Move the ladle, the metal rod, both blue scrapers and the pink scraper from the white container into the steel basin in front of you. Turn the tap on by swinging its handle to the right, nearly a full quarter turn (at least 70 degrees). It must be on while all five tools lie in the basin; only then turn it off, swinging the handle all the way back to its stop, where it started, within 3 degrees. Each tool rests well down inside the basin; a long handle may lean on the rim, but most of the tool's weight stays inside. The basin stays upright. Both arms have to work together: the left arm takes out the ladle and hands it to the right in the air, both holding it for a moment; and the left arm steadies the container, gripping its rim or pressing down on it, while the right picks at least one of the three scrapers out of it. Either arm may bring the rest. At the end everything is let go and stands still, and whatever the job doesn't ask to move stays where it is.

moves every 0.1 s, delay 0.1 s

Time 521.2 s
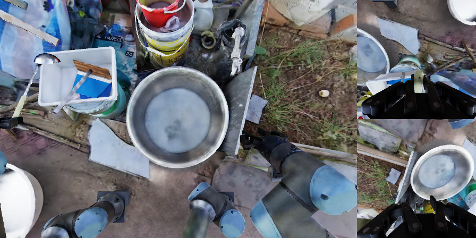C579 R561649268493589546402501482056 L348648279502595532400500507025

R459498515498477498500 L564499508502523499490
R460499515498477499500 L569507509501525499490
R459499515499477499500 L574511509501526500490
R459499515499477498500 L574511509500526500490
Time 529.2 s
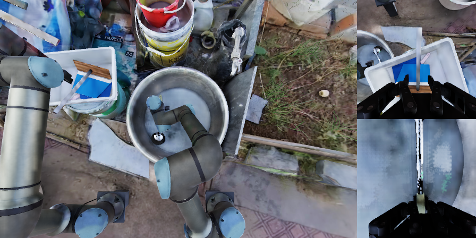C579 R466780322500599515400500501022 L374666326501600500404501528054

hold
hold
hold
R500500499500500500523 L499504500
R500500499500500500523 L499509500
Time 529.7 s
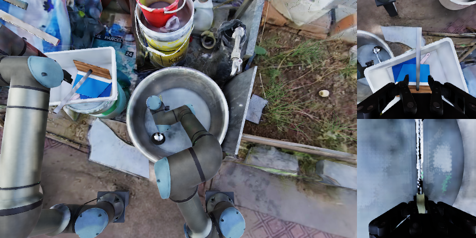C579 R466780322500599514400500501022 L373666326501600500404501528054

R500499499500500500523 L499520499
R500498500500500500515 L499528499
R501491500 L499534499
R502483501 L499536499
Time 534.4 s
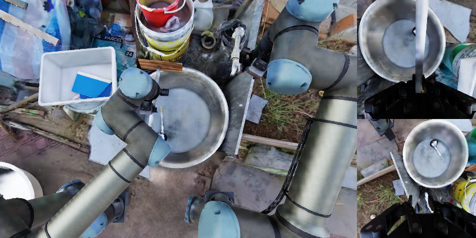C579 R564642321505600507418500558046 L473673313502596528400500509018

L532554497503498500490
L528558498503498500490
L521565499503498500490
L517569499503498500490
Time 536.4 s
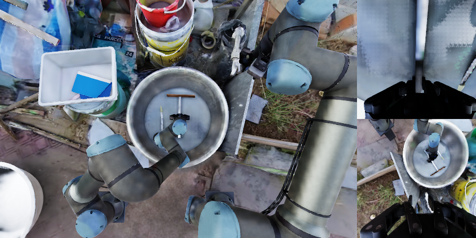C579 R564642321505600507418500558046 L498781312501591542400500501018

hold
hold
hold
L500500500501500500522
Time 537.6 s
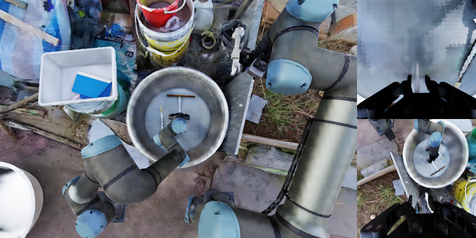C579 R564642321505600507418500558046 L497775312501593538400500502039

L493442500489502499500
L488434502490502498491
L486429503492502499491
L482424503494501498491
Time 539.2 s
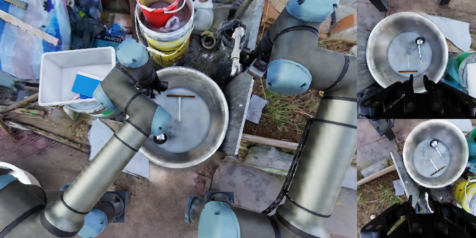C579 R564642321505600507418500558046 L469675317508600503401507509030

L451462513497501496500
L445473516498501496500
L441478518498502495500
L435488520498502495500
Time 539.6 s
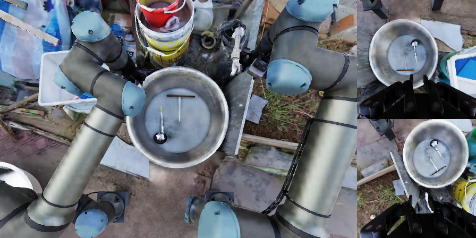C579 R564642321505600507418500558046 L450662322513599500401513510030

L431493521498502494500
L427499522499502493500
L426500523499502493500
L425501523499502493500
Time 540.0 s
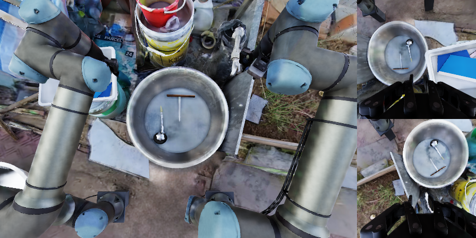C579 R564642321505600507418500558046 L425660330520598497403520512030

L425501524499501494500
L425502523500502494500
L426502524499502494500
L430508520499502494500
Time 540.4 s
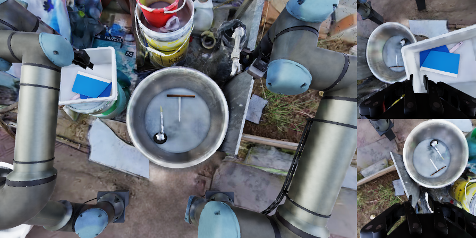C579 R564642321505600507418500558046 L398660339528596496405528514030

L435513518499501495500
L450520511500501496500
L462522507
L473528502
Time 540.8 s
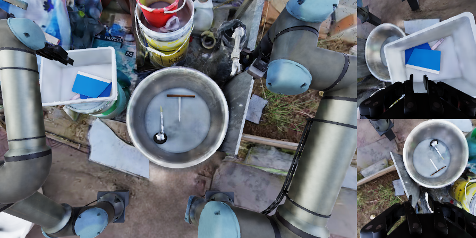C579 R564642321505600507418500558046 L376665345533594494407534516030

L474532501
L476534500
L476533500
L483525500
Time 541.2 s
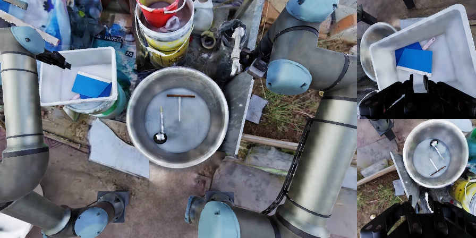C579 R564642321505600507418500558046 L367676345534594495407534516030

L488517500
L495508500
L497504500
hold
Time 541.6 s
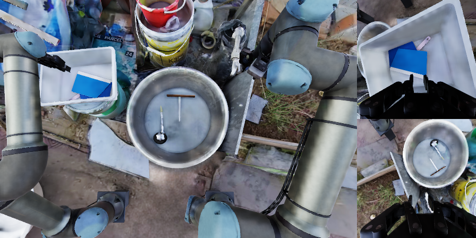C579 R564642321505600507418500558046 L363681346534594495407534516030

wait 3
L499505500500500499505
L500510500499500498505
L500522500499501496505
L500530501499501494500
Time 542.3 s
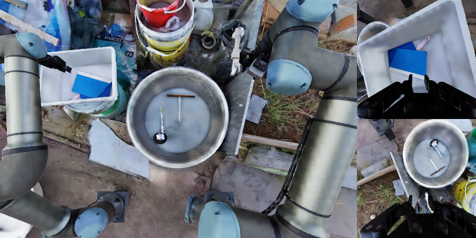C579 R564642321505600507418500558046 L363684346535593494408536516035

L499535501499502493500
L500534501499501493500
L500528500499501496500
L500522500
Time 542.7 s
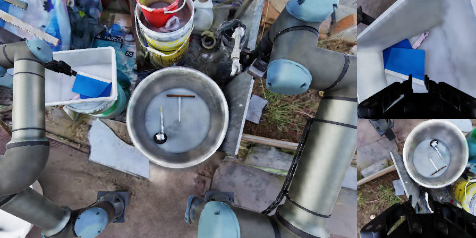C579 R564642321505600507418500558046 L363695346542590492411543517035

L500516500
L500516500
L500510500
L500505500
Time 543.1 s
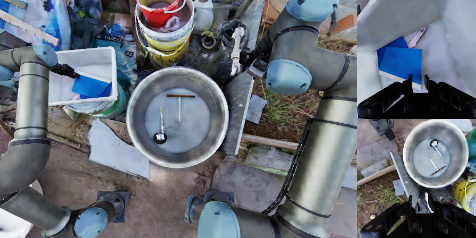C579 R564642321505600507418500558046 L362701346543590492412544517035

hold
hold
L502500499499500496500
L503499499498500492500
L503498499498500489486
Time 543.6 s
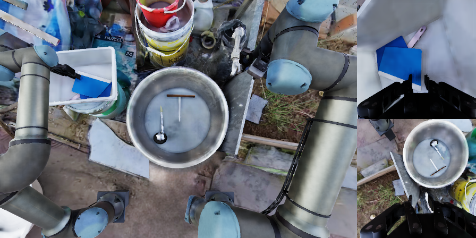C579 R564642321505600507418500558046 L363702346545589491413546517035

L503497500498500489486
L502501500499500493487
L501503501500500497500
L500504500
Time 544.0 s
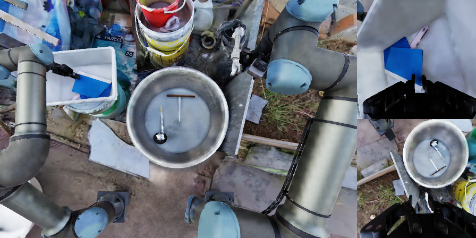C579 R564642321505600507418500558046 L364702346555583489419556516021

hold
L500500500500500500478
L500499500500500500478
L500499500500500500478
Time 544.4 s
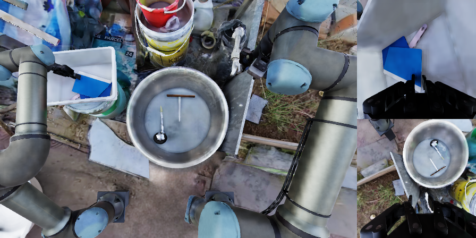C579 R564642321505600507418500558046 L364703346555583489419556516018

L500500500500500500484
L500500500500500500484
L500500500500500500484
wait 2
L501490499
L502480499
L503472499
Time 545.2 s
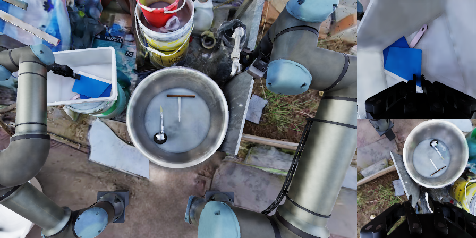C579 R564642321505600507418500558046 L364702345555583489419556516014

L504470500500500500486
L508467500500500500488
L510464499500500499489
L515461498500500499490
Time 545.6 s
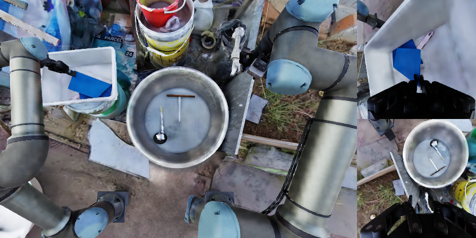C579 R564642321505600507418500558046 L365691345555583489419556515009

L518459497500500499491
L526458496501500499492
L531458494501500499493
L532457491500500499493
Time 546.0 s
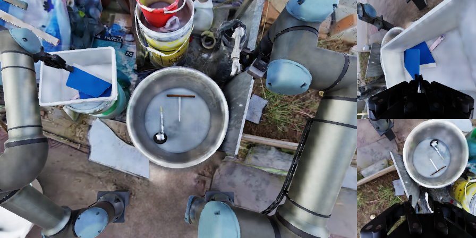C579 R564642321505600507418500558046 L372677344556582489419557515006

L528456489499500498494
L516450485500500496495
L506446481500500494495
L498445478500500493495
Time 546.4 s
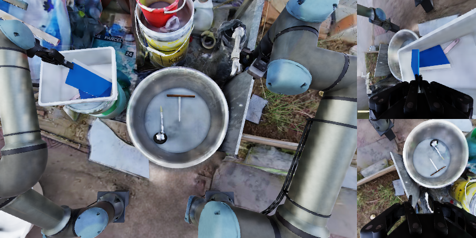C579 R564642321505600507418500558046 L380661339559580488422560515004

L495446479499500493496
L496461485499500495496
L497473490499500496496
L500489495
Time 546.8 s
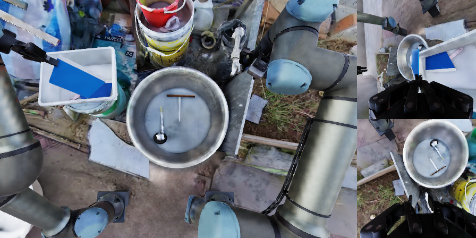C579 R564642321505600507418500558046 L379644333565575487426566514004

L500495498
hold
hold
hold
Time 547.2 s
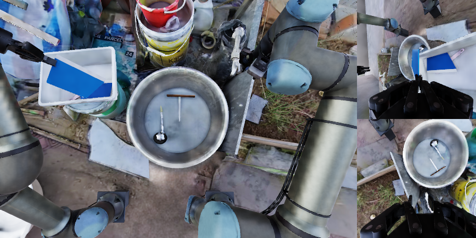C579 R564642321505600507418500558046 L379642332566574487427567514004

L509499498
L517500496
L539501491500501500496
L554502488500502499496
L568502485500503499496
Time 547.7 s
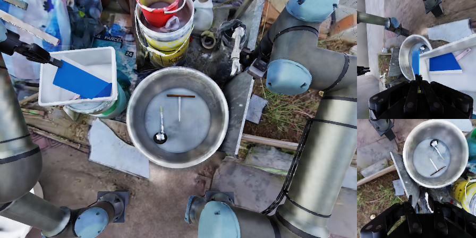C579 R564642321505600507418500558046 L387643330566574487427567514004

L570502484500503499496
L572503484
L571503484500503499496
L571503484
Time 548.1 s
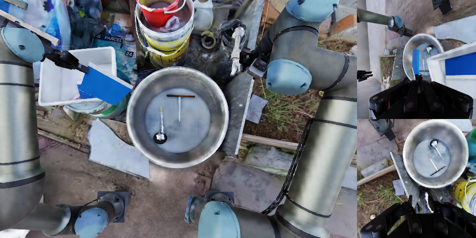C579 R564642321505600507418500558046 L413644324566573484429568517004

L571503484500503499496
L572503483500502499496
L571503484500503498496
L571503483499503499496
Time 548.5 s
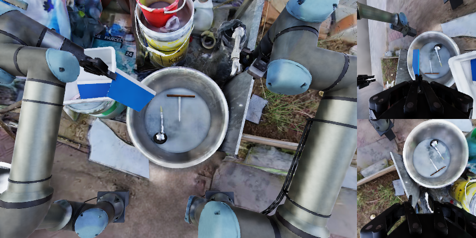C579 R564642321505600507418500558046 L439646318567572482430569519004

L571503484499503499496
L571503484
L571503484500502499496
L570504484500503499496
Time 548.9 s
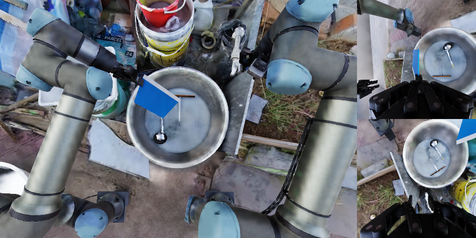C579 R564642321505600507418500558046 L464647313567571479432570520004

L570504484500503498496
L565510485500503499496
L561516486
L552524488499502500496
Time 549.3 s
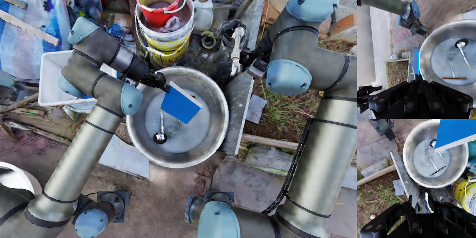C579 R564642321505600507418500558046 L489649307567570477434571523004

L547529490
L538538492499502499496
L533543493
L524552494
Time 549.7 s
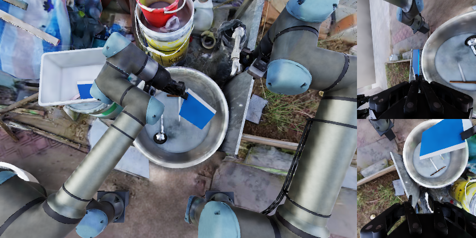C579 R564642321505600507418500558046 L505660303567570476435572524004

L519557495
L510565497
L505569499
L502573499
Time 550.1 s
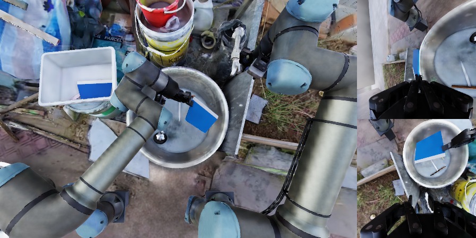C579 R564642321505600507418500558046 L511681302568569475435572524004

L502574499
L502574499
L501574500
L501574500
